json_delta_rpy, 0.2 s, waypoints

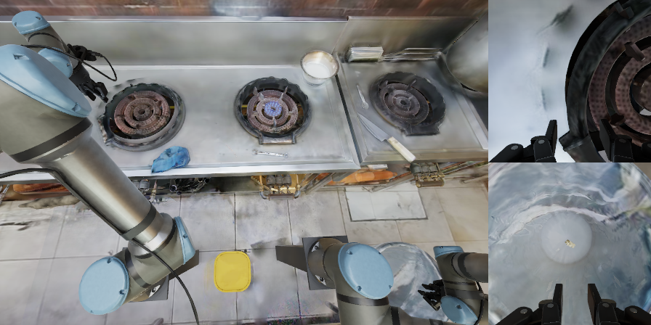R -153 -791 -213, 0 0 -100, -62 79 0, 30. L 662 555 71, 0 0 -100, -22 -98 0, 50. Camera 73 3 768, 37 -5 -93, -5 -100 3

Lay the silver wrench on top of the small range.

{"right": {"position": {"x": 52.9, "y": 30.7, "z": 40.2}, "rotation": {"roll": -0.1, "pitch": 0.0, "yaw": -0.1}}, "left": {"position": {"x": -0.1, "y": -0.2, "z": -0.2}}}
